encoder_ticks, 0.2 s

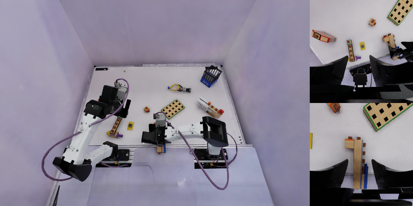R joints 83 103 67 -47 43 78, 132 8 55, 69 -1 -72, 3 -100 4, 81. L joints -20 58 68 -66 0 0, 204 234 220, 53 -19 -83, -34 -94 0, 70. Camera -178 27 953, 51 1 -86, 0 -100 -2
2990,3217,2806,1510,2543,2937,81,1826,2708,2823,1297,2052,2050,70

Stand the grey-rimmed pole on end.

2974,3219,2773,1575,2556,2938,82,1826,2708,2823,1297,2052,2050,70
